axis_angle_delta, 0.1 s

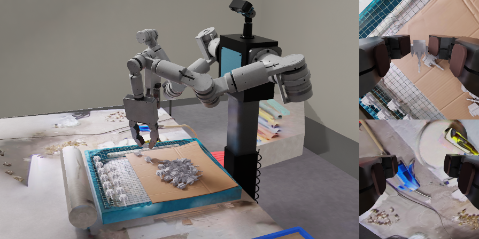R 364 -435 163, 3 0 -100, 65 76 2, 101. L 516 -26 127, -16 -24 -96, -72 69 -5, 35. Camera 983 1742 928, -32 -88 -34, -94 34 0

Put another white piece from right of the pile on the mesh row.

right position: 0.2 0.2 0.1; rotation: -0.37 0.82 -0.44 0.1
left position: 6.1 0.0 0.2; rotation: -0.14 -0.20 0.97 14.5; gripper: 3.4
